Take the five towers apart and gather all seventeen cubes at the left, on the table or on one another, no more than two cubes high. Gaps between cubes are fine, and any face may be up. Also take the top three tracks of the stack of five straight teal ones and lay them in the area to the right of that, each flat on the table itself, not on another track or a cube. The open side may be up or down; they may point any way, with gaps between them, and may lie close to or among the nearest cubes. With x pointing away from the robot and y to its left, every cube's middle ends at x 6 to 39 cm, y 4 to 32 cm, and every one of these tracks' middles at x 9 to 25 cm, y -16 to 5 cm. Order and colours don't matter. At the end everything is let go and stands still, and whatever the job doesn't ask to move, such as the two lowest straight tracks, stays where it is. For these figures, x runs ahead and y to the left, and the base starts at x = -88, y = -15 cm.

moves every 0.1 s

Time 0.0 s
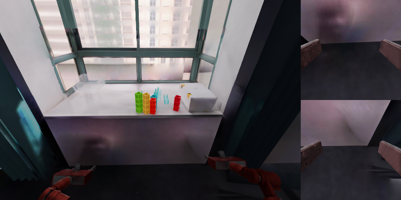C529 R603677378499565576600500501094e608640254 L401689365499564577600501500094e396643238 E500528

L491502498499498500500e496500499
R503501500 L465509488496493498500e486498495
R503501500 L431511478493485496500e472495492
L403508469491478495500e460491490
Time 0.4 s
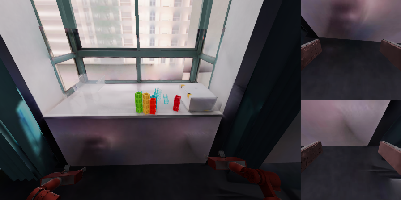C529 R603677378499565576600500501094e608640254 L381691360490568572599497516094e389641236 E500528

L384498461491474494500e451485489
L375481457494471493500e444479488
L376462456497469493500e441472488
L385443459500469493500e441465490
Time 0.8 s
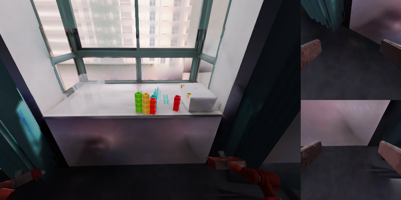C529 R603677378499565576600500501094e608640254 L329679343469575559581489557094e366631232 E500528

L402427465504472493500e443460493
L421415472506475493500e448456495
L443411480508480493500e453454499
L464413488509485494500e461455501
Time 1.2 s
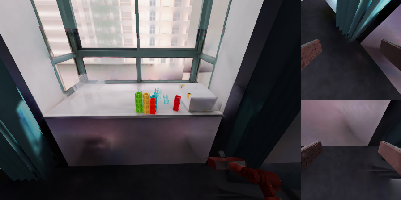C529 R602677378499565576600500501094e608640254 L299643333458573554555473579094e346614231 E500528

L479422493508488495500e468458503
L492435497506492496500e476464504
L499452498504496497500e483472504
L501473499502498498500e491484502
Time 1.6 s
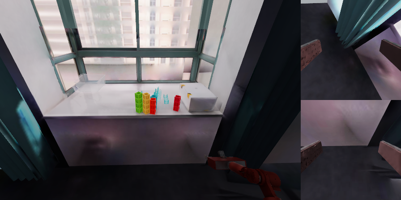C529 R602677378499565576600500501094e608640254 L295618331456570556544463581094e337601232 E500528

L501492499e497494501
hold
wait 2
L501502500
hold
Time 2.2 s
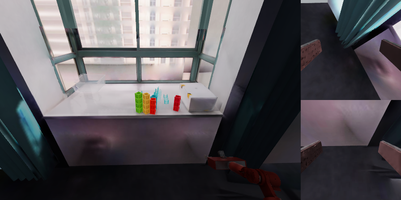C529 R602677378499565576600500501094e608640254 L295617331456570556544462582094e336599232 E500528

L499499498e499498499
L497494494500497498500e495491498
L496487490499493495500e490480499
L497480488499491493500e487469501
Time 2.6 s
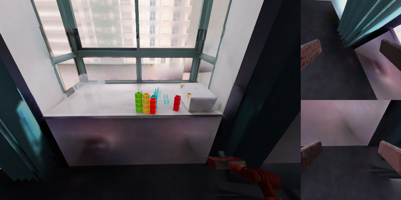C529 R602677378499565576600500501094e608640254 L294613328456573553536460584094e333593232 E500528

L501473490499490492500e485462503
L510469493498489490500e486455509
L523466499498489489500e488450516
L537467506497491488500e491449523
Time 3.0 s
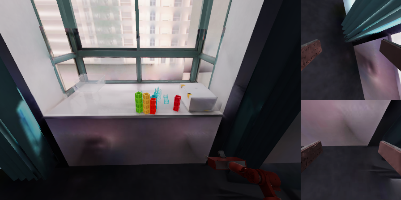C529 R602677378499565576600500501094e608640254 L301599326461580545514457589094e328575237 E500528

L552471512495493487500e496450532
L567477515494495487500e501454539
L580484514492498486500e507461545
L588492509489500486500e512468549
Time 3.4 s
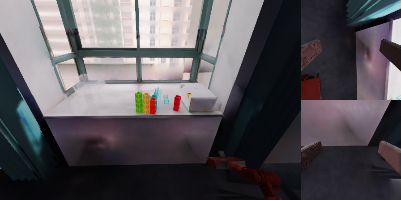C529 R602677378499565576600500501094e608640254 L330590331476591534499464593094e329557253 E500528

L592500503486502487500e517476552
L589504495484504488500e520484551
L582507488484505489500e522491547
L570507484485505491500e521497540
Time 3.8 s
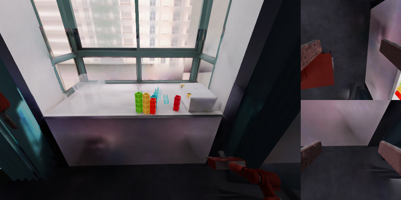C529 R602677378499565576600500501094e608640254 L366591329494599514499486599094e337550272 E500528

L556506483486505494500e519500533
L541505485489504496500e516502525
L524503490494502498500e509502514
L508502496e503501505
